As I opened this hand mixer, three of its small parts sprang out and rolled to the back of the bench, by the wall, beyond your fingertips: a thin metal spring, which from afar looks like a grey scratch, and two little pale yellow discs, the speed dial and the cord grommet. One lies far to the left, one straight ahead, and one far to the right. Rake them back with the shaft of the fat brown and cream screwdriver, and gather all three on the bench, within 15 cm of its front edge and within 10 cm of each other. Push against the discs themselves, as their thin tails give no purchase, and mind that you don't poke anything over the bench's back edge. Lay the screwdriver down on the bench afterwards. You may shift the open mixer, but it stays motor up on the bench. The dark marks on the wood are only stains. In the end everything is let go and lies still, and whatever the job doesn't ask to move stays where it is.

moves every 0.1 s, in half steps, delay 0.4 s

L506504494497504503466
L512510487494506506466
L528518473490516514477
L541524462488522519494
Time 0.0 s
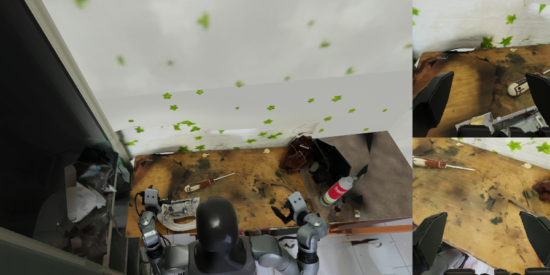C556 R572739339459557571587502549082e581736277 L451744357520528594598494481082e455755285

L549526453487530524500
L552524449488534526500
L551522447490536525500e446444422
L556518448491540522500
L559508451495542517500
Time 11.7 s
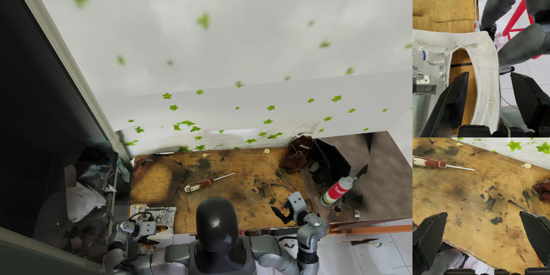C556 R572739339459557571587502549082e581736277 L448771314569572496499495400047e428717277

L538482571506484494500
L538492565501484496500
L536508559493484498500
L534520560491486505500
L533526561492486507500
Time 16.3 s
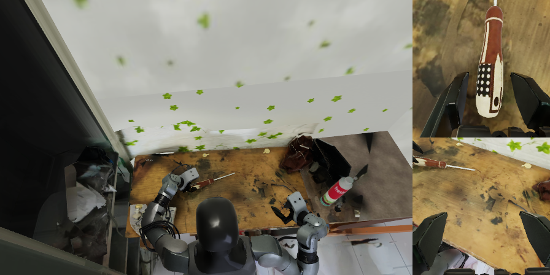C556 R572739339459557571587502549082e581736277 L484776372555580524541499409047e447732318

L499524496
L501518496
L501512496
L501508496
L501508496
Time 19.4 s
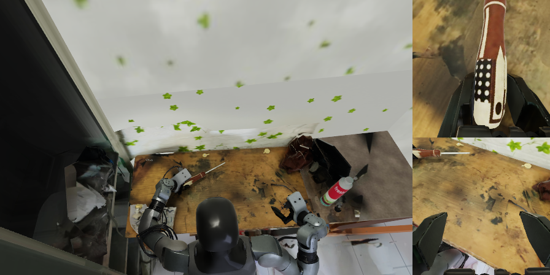C556 R572739339459557571587502549082e581736277 L473777377549575544559508420030e444735313

L471490521499484504490
L479492518499488504490
L482494515501492504490
L483494512501494504490
L485494512500494506490
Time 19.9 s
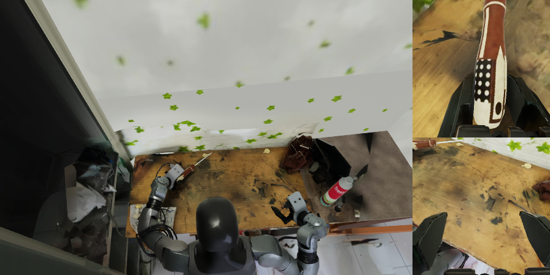C556 R572739339459557571587502549082e581736277 L464776382538577551570511430030e444734314

L486494514500494506490
L486496514500492506490
L489496510499494504490
L495492508
L498490505
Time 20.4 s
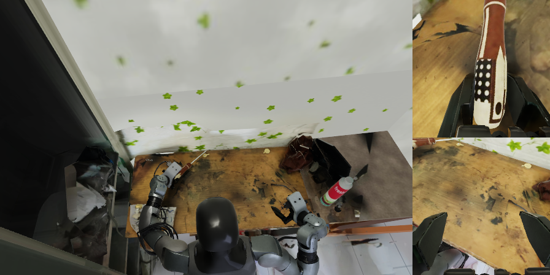C556 R572739339459557571587502549082e581736277 L461776384533579552574512434030e445733315

L499490504
L500490506
L500490506
L500490506
L499494503
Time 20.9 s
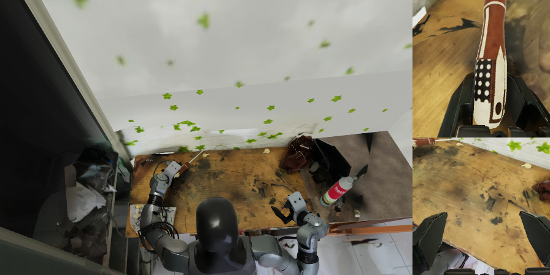C556 R572739339459557571587502549082e581736277 L459777384529581552576513437030e446732317

hold
hold
hold
hold
L501506502
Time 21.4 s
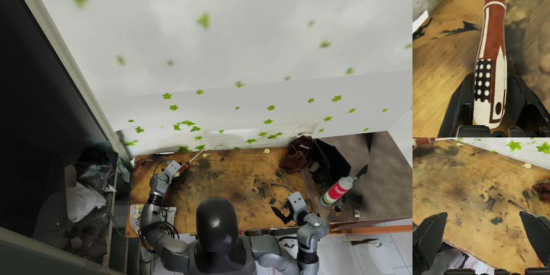C556 R572739339459557571587502549082e581736277 L459776385529580552576514436030e446732317

L501510504498500501490
L501518502495500504490
L504522499491502505490
L508520493493504505490
L511516490495506504490
L516510486497508503490
L520508480497510503490
L523506475498514501490
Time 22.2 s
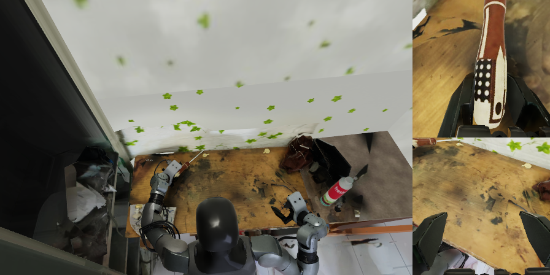C556 R572739339459557571587502549082e581736277 L459778385528582550575514436030e447732318

L525504470498516501490
L532504465498518501490
L538504463497520499490
L539506460497522499490
L536506459496522499490
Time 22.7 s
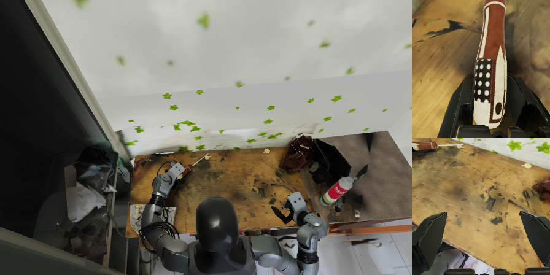C556 R572739339459557571587502549082e581736277 L462779383530583548570515430030e446733317

L536506457496522499490
L535506455495522498490
L532506454495522498490
L532506454495522498490
L531506455497524497490
